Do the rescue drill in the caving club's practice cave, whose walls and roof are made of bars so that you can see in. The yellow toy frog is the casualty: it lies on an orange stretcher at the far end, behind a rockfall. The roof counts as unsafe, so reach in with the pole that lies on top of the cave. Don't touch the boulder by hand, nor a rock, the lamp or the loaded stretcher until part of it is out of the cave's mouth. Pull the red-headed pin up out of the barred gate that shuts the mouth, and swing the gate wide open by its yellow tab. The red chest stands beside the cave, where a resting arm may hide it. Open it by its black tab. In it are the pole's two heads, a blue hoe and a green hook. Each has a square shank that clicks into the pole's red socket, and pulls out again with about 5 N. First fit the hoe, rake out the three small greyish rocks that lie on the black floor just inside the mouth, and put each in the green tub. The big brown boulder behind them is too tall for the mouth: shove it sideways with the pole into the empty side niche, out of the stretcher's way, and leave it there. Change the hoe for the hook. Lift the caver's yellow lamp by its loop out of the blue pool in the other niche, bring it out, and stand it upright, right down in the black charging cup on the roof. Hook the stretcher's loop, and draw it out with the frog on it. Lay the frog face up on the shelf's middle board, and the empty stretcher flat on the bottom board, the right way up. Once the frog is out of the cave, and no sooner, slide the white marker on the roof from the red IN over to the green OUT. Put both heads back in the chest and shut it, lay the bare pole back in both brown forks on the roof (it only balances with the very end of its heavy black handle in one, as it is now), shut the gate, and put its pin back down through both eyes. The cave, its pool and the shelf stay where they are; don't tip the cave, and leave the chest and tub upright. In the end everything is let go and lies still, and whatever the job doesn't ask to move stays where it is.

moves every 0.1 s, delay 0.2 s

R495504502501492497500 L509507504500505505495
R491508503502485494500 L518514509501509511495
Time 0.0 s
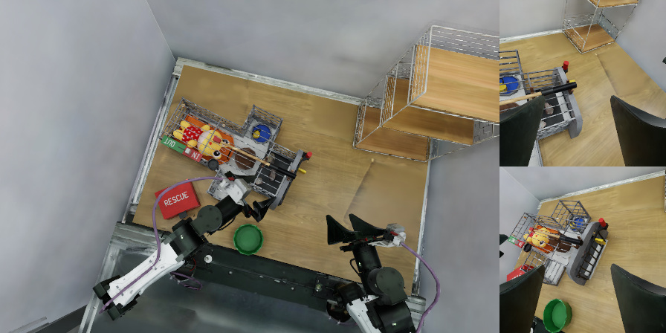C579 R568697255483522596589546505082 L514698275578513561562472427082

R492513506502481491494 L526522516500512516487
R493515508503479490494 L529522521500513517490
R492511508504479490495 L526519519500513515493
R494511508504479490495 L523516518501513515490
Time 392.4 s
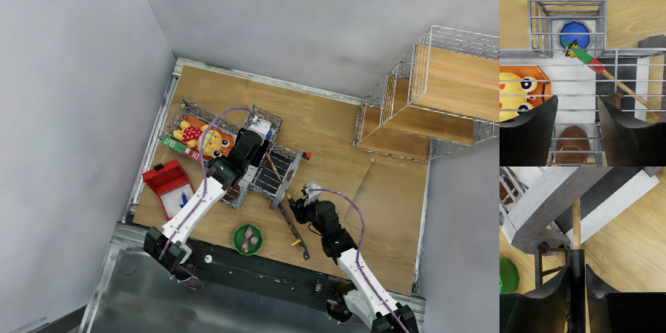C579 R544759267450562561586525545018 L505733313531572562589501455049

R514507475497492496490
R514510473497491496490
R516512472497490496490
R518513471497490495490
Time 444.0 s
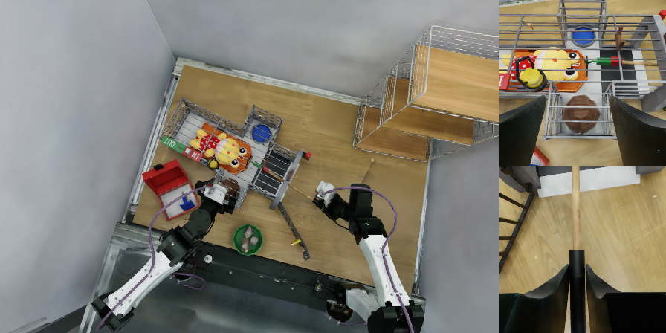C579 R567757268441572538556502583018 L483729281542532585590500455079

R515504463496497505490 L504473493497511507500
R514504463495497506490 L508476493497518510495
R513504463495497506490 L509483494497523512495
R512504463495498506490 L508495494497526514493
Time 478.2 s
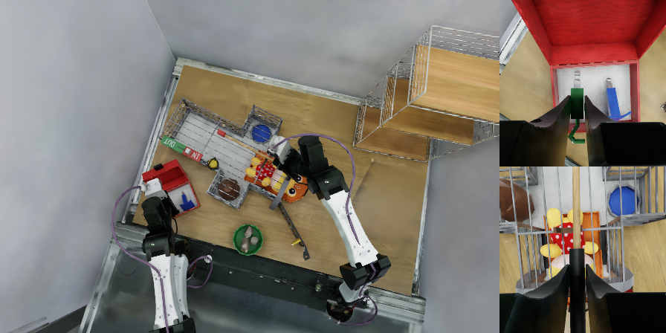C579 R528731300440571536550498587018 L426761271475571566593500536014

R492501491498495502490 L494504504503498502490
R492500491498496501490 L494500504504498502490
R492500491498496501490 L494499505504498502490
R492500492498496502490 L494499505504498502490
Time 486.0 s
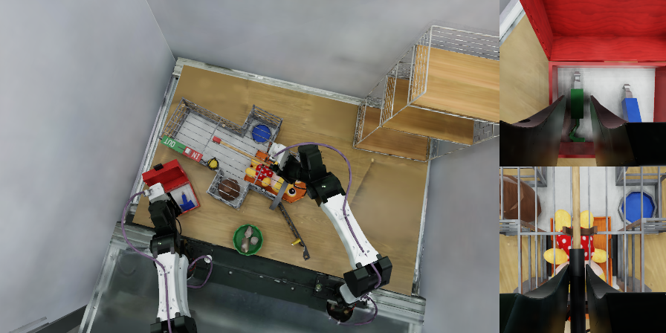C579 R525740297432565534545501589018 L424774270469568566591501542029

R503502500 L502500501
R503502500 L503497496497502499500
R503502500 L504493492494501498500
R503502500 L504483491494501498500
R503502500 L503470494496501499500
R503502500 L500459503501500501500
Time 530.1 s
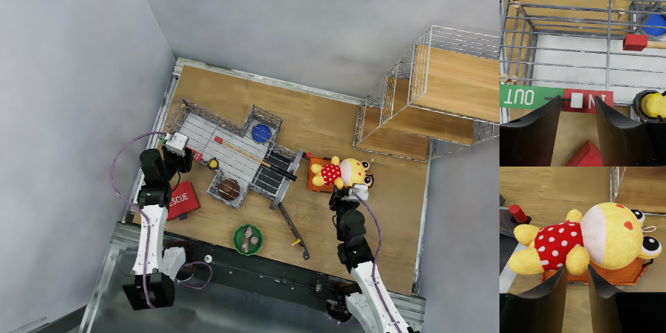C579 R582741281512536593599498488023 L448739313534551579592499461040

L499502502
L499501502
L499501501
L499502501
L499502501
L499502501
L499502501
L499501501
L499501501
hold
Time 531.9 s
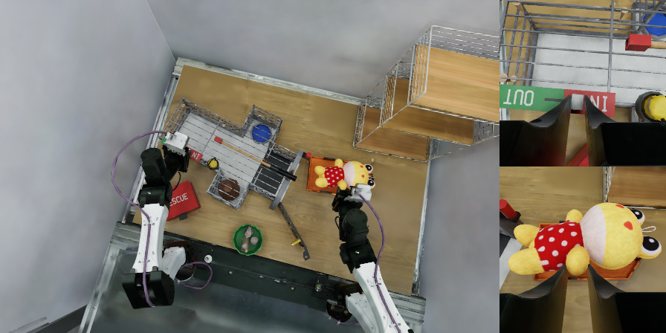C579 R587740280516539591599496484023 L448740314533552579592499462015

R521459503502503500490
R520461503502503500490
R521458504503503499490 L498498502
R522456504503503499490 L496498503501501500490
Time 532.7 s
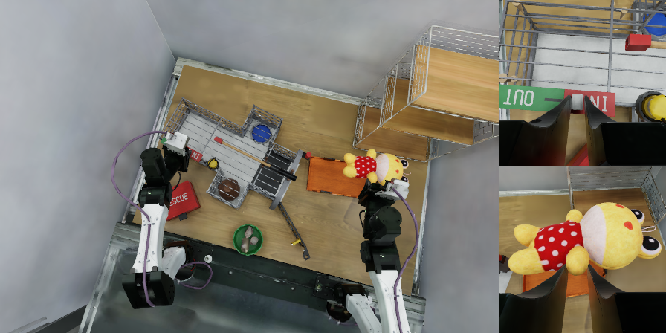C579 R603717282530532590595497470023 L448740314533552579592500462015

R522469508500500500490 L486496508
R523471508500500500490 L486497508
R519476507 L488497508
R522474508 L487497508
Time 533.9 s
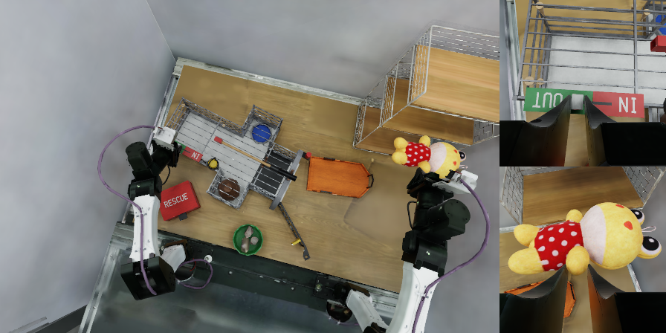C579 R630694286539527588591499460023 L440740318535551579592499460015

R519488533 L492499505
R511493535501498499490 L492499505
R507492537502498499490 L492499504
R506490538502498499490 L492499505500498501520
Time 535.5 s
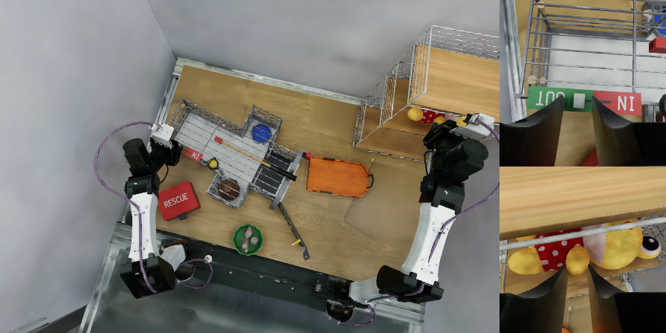C579 R645694320540527588591498459023 L439737318535554576592497461033

R498501513503498500490 L497482495503499501500
R498501511503498500490 L496488496
R498499510504499500490 L496490497
R497501507503498500490 L496489498
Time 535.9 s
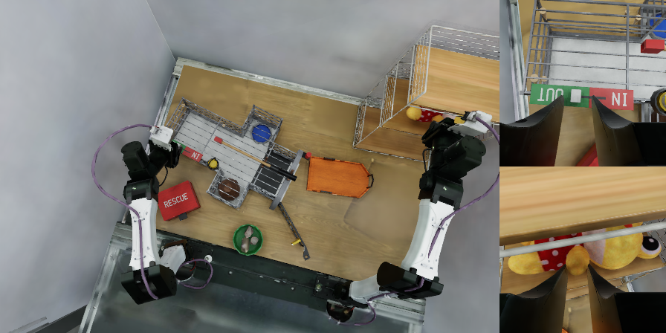C579 R646696322540528587591498459023 L439734316534552578592499461033

R496504504502498500490 L496489498
R496505503 L496489498
R496499503502498500490 L496489498
R495497501 L496489498
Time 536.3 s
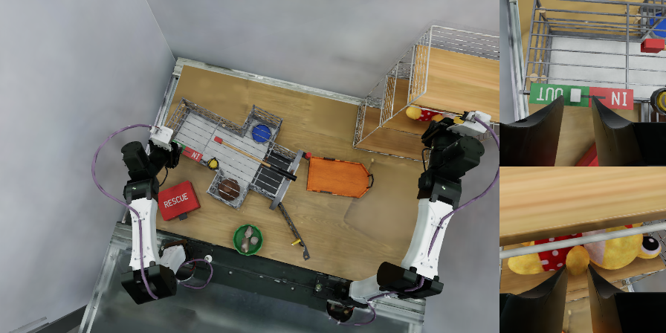C579 R646697323540526588591498459023 L439734316534553578592499461033

R495497501 L496489498
R495497500 L496489498
R495497500 L496489498
R495497500 L497489499
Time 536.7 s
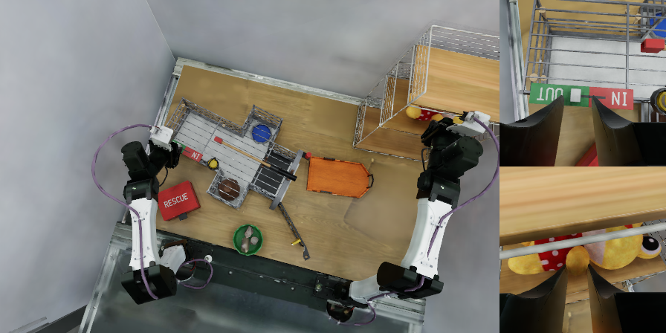C579 R646698324540526588591498459023 L439734316534553578592499461033

R495497501 L498489499
R495497501 L499493500
R495497500 L500497499
R495497500
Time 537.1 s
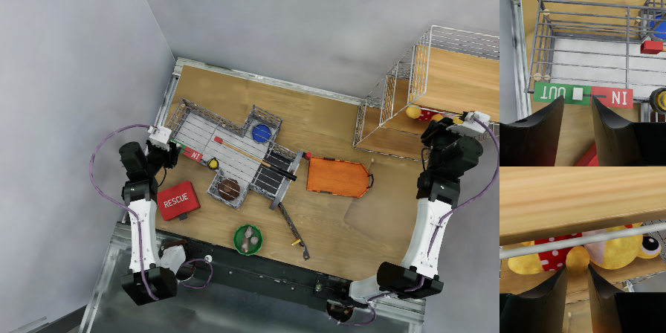C579 R646698324540526588591498459023 L439732315533552579592499462033

R495497500
R495497500 L500498500
R495497500 L500498501
R495497500 L499498501
R495497500 L499498501
R496497500
R496497500
R496497500
R496497500
R496497500
R496497500
R497497500
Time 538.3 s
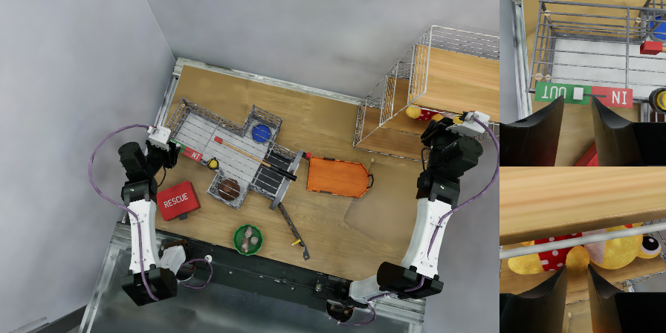C579 R646698324540525588591498459023 L438731315533552579592499462033

R498498499
R498498499
R499498499
R499497499
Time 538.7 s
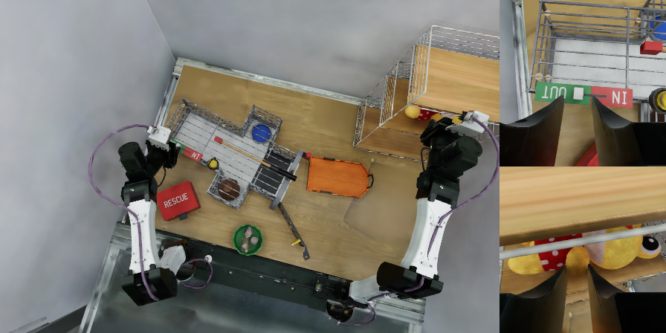C579 R645698324539525588592498460023 L438731315533552579592499462033

R499498499
R499497499501499500524
R499498499501499500524
R499497499500499500523
R500496500
R501495500
R502495499
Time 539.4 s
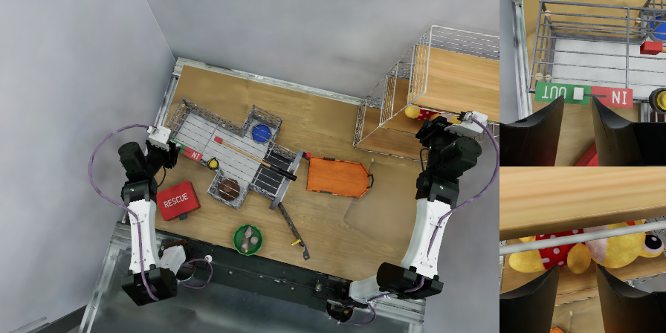C579 R645698324538526589592498461045 L438731315533552579592499462033

R502495499
R500495495
R500495490
R498492481
R496488474501500500500
R495485465503500499500
R495484459503500499500
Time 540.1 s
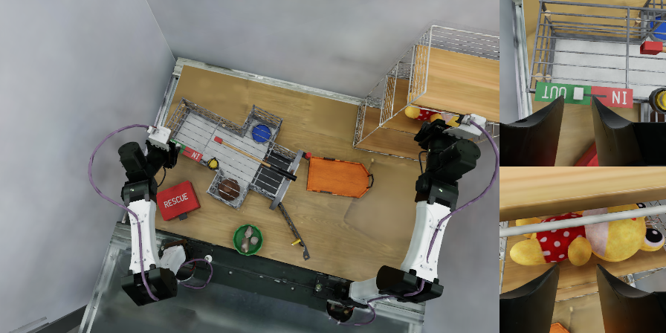C579 R643699321537527589592499462045 L438731315533552579592499462033

R496488463503500499500
R496490464504500498500
R494497465504501498500
R493504468503501498500
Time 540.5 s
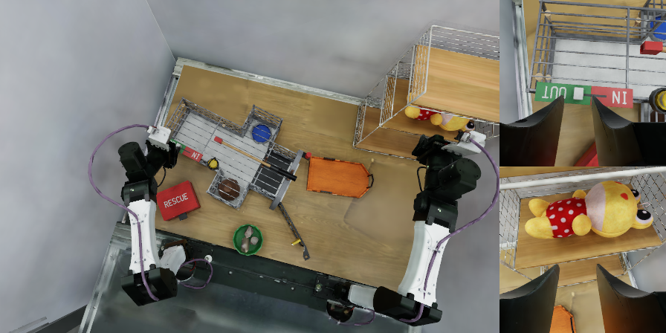C579 R638696310535527590593499463045 L438731315533552579592499462033

R487509473503501498500
R482511480504500498500
R480517484503501498500
R477522486502500499506
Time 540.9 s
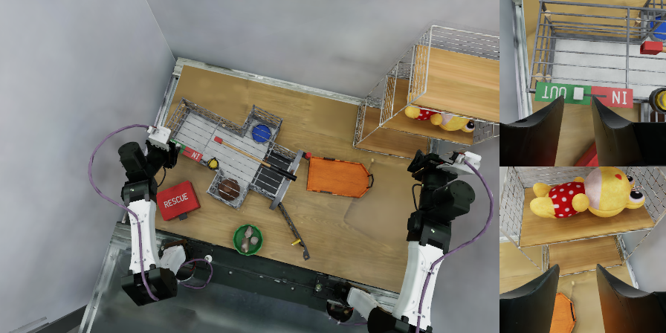C579 R634697298535524591593499464045 L438731315533552579592499462033

R478522487502501499506
R478524486502502499505
R488514492503503499500
R487514492503503499500
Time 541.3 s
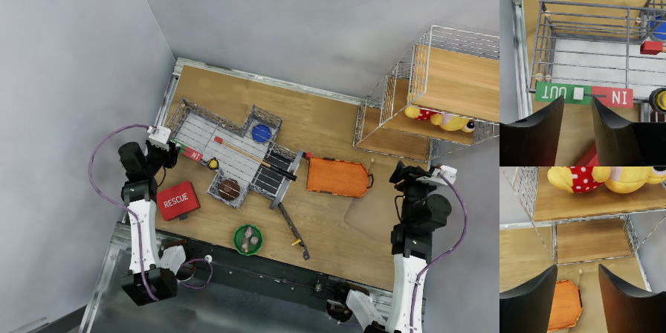C579 R623705292531524592595499468051 L438731315533552579592499462033

R487515491503503500500
R480524487502503500500
R485518491
R487516492502503500505
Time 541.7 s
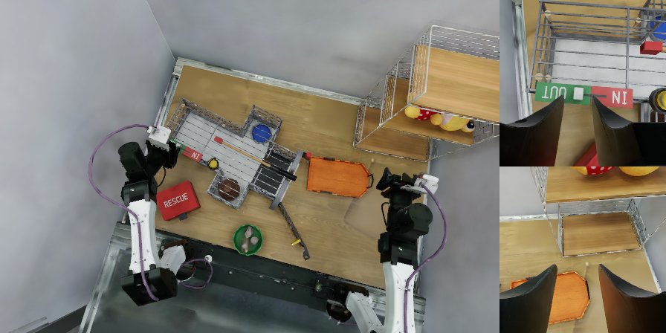C579 R615711288529523593596499471051 L438731315533552579592499462033

R487517492502504500505
R481525488501503500500
R486519491
R488517491502504501500
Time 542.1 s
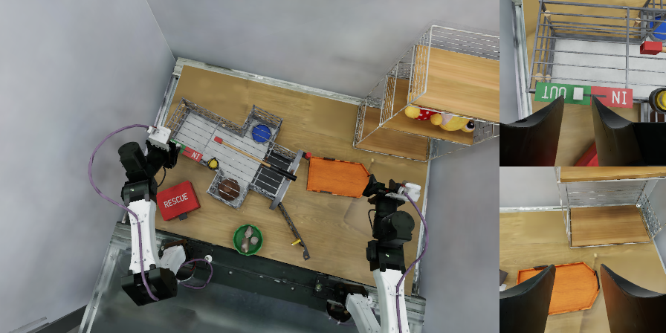C579 R607718284526522594596499473055 L438731315533552579592499462033

R487517491502504501500
R480525487502503501500
R474528486501502501505
R476526487502503501505
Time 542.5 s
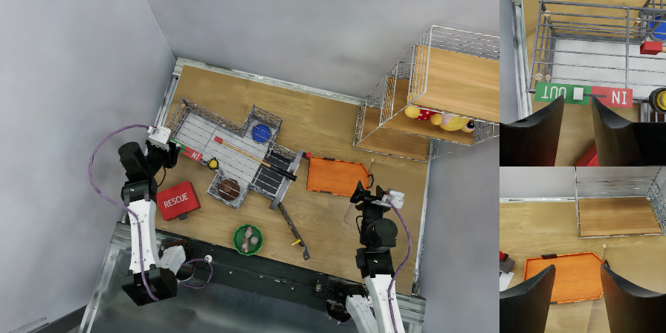C579 R599724280523522595597499476055 L438731315533552579592499462033

R478523488503504501500
R478523490504503501500
R478524492504503502500
R482522494504503502500
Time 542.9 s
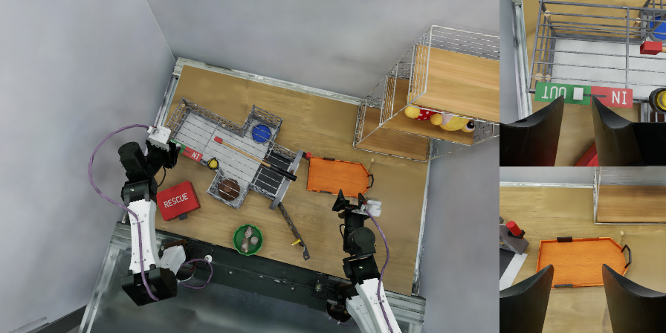C579 R587733274518522596598499482060 L438731315533552579592499462033

R485526499504503502500
R487532504503502501500
R494527506502503501500
R500526507500503500500
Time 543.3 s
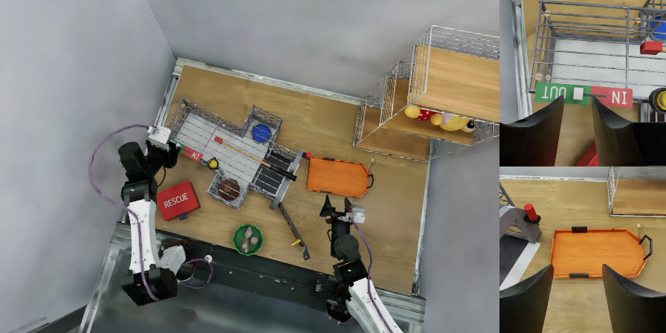C579 R579739271514519597599501486060 L438731315533552579592499462033

R504519508501504500500
R505521508499504500500
R506523506497503499500
R507520505498503499500
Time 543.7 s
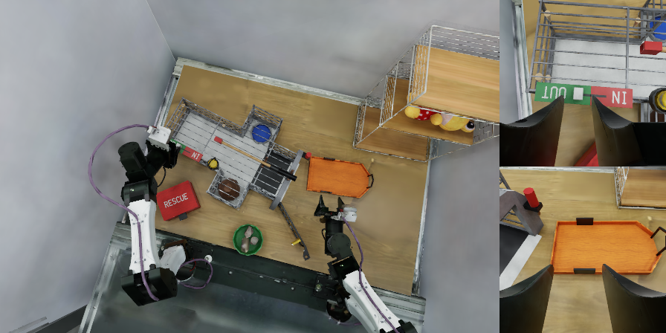C579 R576749272512520597599501488060 L438731315533552579592499462033

R506517505499503499500
R507519505498503499500
R507518505497503498500
R508515505498503499500
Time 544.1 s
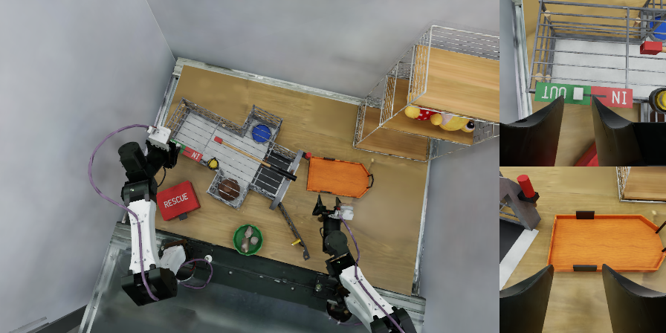C579 R576754273512521597599500488060 L438731315533552579592499462033

R507515504498503499500
R508516504497503498500
R507517503497503498500
R507513502497503498500
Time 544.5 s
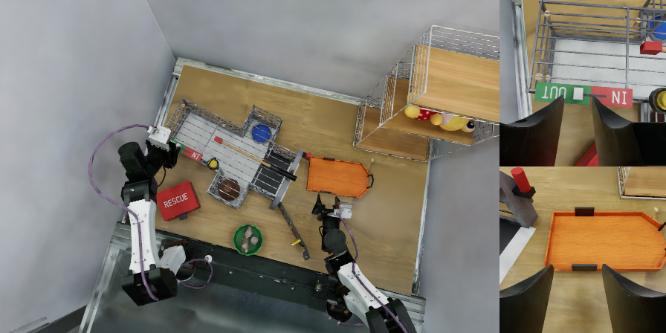C579 R576757274513522597599500487060 L438731315533552579592499462033

R507511502498503499500
R507509501498503499500
R508509501498503499500
R508510501497503498500
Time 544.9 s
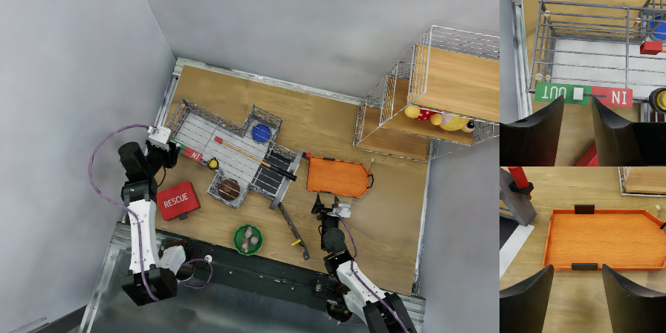C579 R576758274513522597599499487060 L438731315533552579592499462033

R508511500497503498500
R507511500497503498500
R507511500497503498500
R508511501496503498500
R507511501496503498500
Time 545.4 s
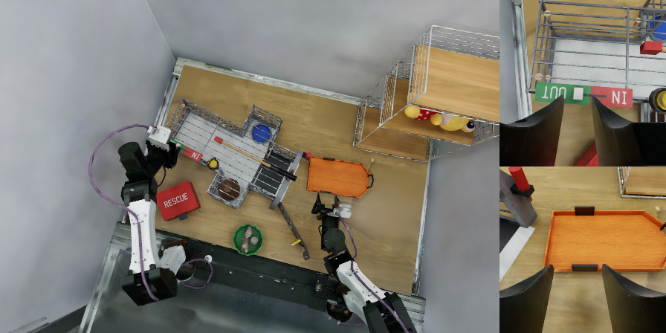C579 R576758274513521597599500487060 L438731315533552579592499462033

R507512500496503498500
R507511500496503498500
R508512500496503498500
R508512500496503498500
R508511500496503498500
R508511500496503498500
R507511500496503498500
R508511500496503498500
R508511500496503498500
R508511501496503498500
R507511500496503498500
R507512500496503498500
R508512500496503498500
R508511500496503498500
R507511500496503498500
R507511500496503498500
R507511500496503498500
R508511500496503498500
R508512500496503498500
R507511500496503498500
R506511500496502498500
R506509500497502498500
R506509500497502498500
R506509500497502498500
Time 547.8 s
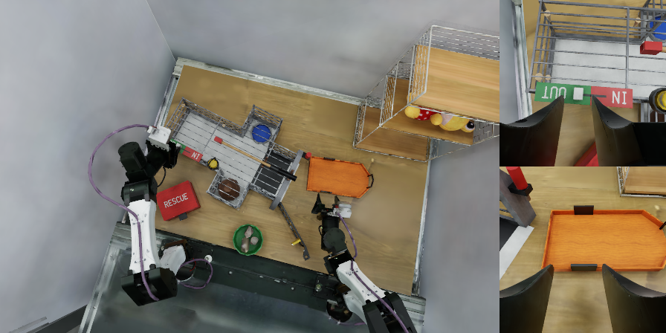C579 R577758274513522597599500486060 L438731315533552579592499462033

R506509500497502498500
R506509500497502498500
R505508500497502499500
R504505500
R504505501
R504505500
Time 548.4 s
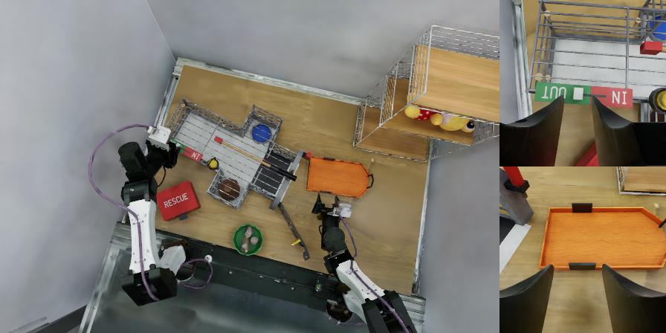C579 R577759274514523596599499486060 L438731315533552579592499462033

R503505500
R503505500
R503505500
R503505500
R503505500
R503505500
R503505500
R503505500
R503504500
R502502501
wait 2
R500499501
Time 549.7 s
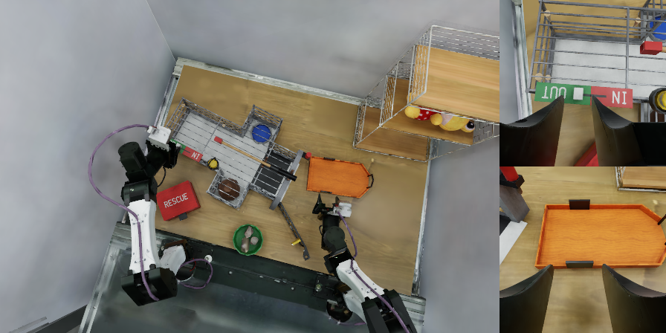C579 R578761274515525596599498485060 L438731315533552579592499462033

R500498501
R500498502
R499495506503500500500
R497493510505499501500
R497494515506499501500
R496492520507499502500
R496493522507499502500
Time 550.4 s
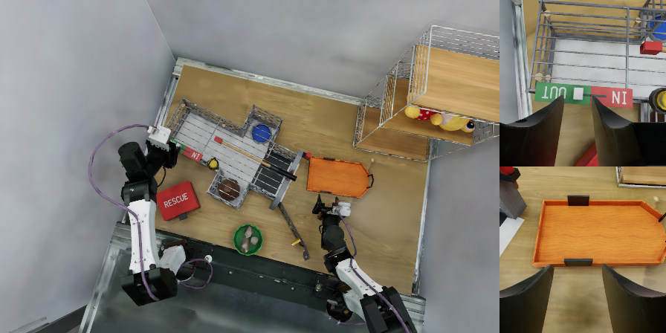C579 R578763274516526595599497485060 L438731315533552579592499462033

R496493523507498502500
R496494520507498501500
R497495517506498501500
R495494515507498501500
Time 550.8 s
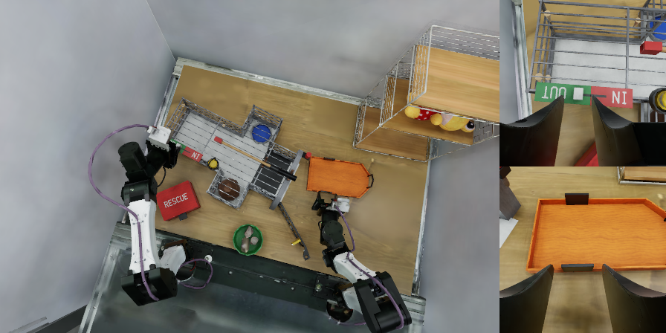C579 R579767278517527595599497483060 L438731315533552579592499462033

R495493514507498501500
R496493512507498501500
R497494510505498501500
R498496507504498500500
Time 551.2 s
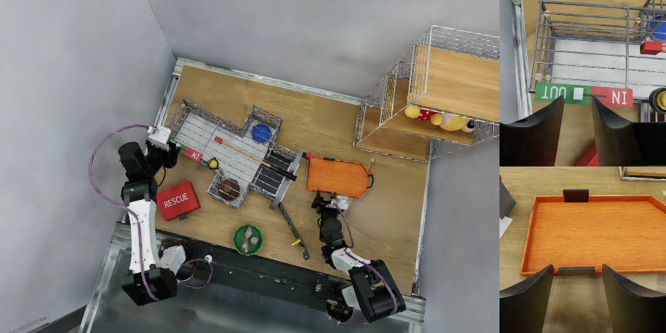C579 R579770279517527595599497483060 L438731315533552579592499462033

R498498505503498500500
R498501504502499500500
R498501503
R498501502
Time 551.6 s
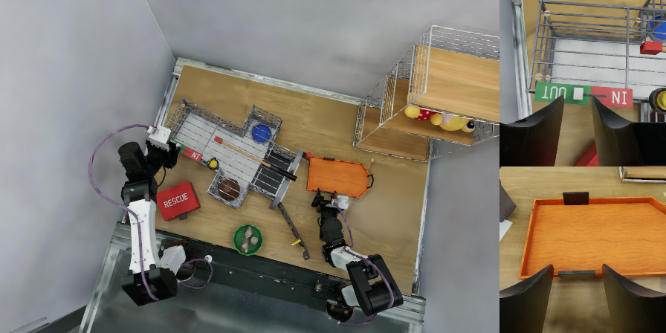C579 R580770281517525595599499483060 L438731315533552579592499462033

R498500501
hold
hold
hold
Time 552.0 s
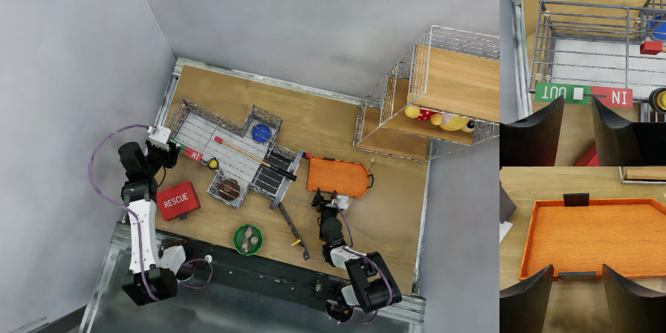C579 R580770281517524596599499483060 L438731315533552579592499462033

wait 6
R499500501499499499460
R499500501500499499460
R500501501499500499460
R501501500499500499460
R500501500500500499460
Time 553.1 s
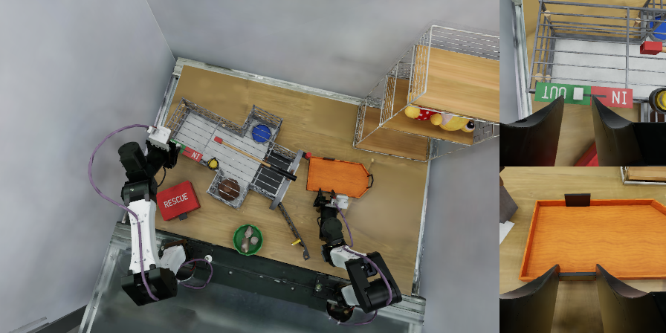C579 R579770281516524596599499484044 L438731315533552579592499462033

R500501500500500499460
R501501498496500498490
R502501495493500498490
R502491496494500498490
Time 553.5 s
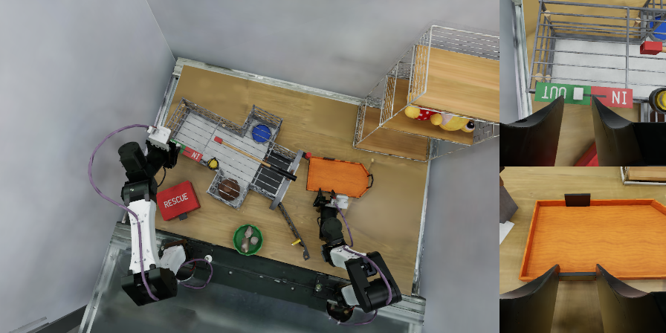C579 R579770281516524596599499484044 L438731315533552579592499462033

R501482497495500498490
R501473498498500499490
R501465502502500500490
R500460504505500501490
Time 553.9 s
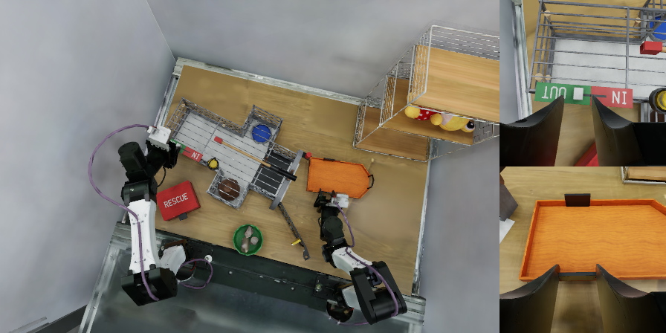C579 R579769281516528595599497485044 L438731315533552579592499462033

R500457506507501501490
R500465506506501501490
R501473506506501501490
R501480505505501501490
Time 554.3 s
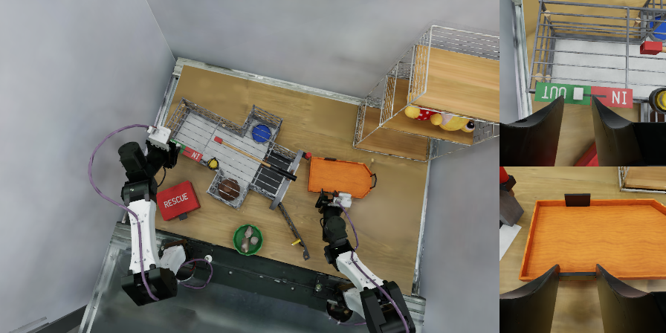C579 R579763280515529594599496486044 L438731315533552579592499462033

R501482505505501501490
R501480506506501501490
R501478507507501501490
R500476508508501502490
